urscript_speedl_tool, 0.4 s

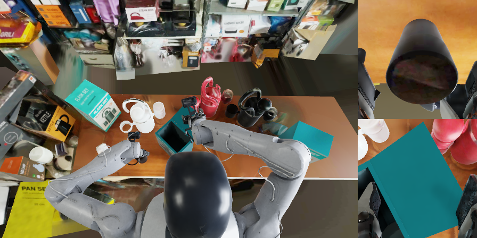R 51 948 453, -20 70 69, 96 0 28, 91. L -253 1181 305, 0 98 18, 100 0 1, 101. Camera 1272, -1 91 41, 100 1 0

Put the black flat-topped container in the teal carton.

speedl(in_tool([0.000, 0.000, 0.000, 0.00, 0.00, 0.00]), a=5) # right
rq_move(65) # right
speedl(in_tool([0.002, 0.000, -0.003, 0.01, 0.01, -0.01]), a=5) # left
rq_move(51) # left
